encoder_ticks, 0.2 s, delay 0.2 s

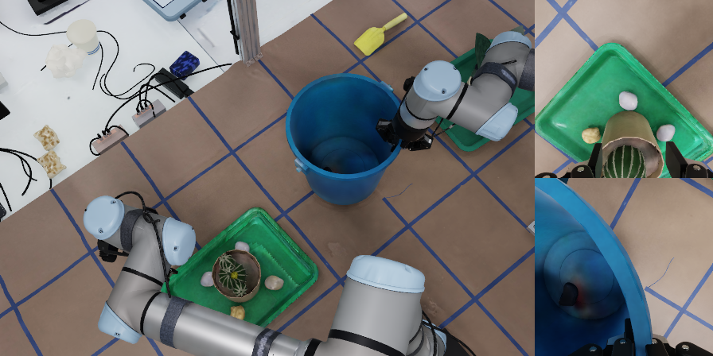R joints 115 -85 96 -108 -90 85, 450 -22 258, 7 4 -100, -86 -50 -8, 7. L joints -58 -109 -81 -92 86 -17, 560 545 233, -13 -16 -98, 75 -66 0, 57. Camera 158 520 1454, 32 -20 -93, -61 -79 -4
3353,1086,3144,822,1024,3010,7,1386,813,1128,1002,3026,1860,57

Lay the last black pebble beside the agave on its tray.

3353,1083,3140,822,1024,3010,0,1386,813,1128,1002,3026,1860,57
